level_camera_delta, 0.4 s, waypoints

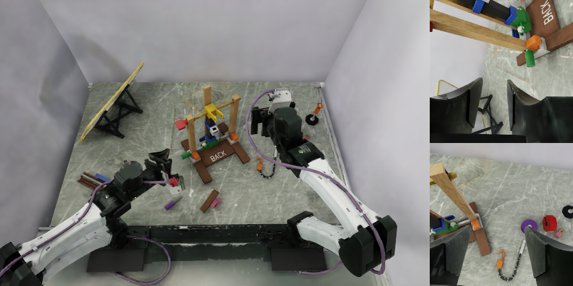R 181 704 522, -13 33 93, 99 -3 15, 82. L -147 785 413, 65 27 71, 18 86 -49, 37. Camera 963, 1 86 51, 100 -1 0

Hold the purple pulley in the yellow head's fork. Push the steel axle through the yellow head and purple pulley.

R572632527476523501501 L499542457445489484501
